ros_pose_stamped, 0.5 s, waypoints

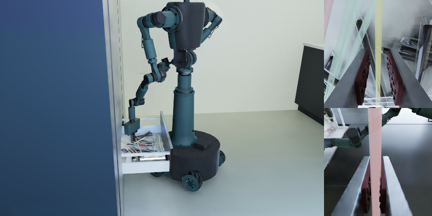R 305 2 419, -28 96 0, -1 0 100, 5. L 239 384 29, -4 4 -100, 17 -99 -5, 15. Base. Camera -983 1768 943, 54 -77 -34, -82 -57 0
right_pose: {position: {x: 0.3049, y: 0.0017, z: 0.4191}, orientation: {x: 0.102, y: -0.700, z: -0.700, w: 0.096}}
right_gripper: {position: 0.0049}
left_pose: {position: {x: 0.2390, y: 0.3839, z: 0.0293}, orientation: {x: -0.996, y: -0.084, z: 0.018, w: 0.022}}
left_gripper: {position: 0.0152}
base: {forward: 0.0000, left: 0.0000, turn_left: 0.000}

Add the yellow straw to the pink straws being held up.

right_pose: {position: {x: 0.3048, y: 0.0015, z: 0.4190}, orientation: {x: 0.102, y: -0.701, z: -0.699, w: 0.096}}
right_gripper: {position: 0.0025}
left_pose: {position: {x: 0.2391, y: 0.3846, z: 0.0238}, orientation: {x: -0.996, y: -0.083, z: 0.018, w: 0.021}}
left_gripper: {position: 0.0150}
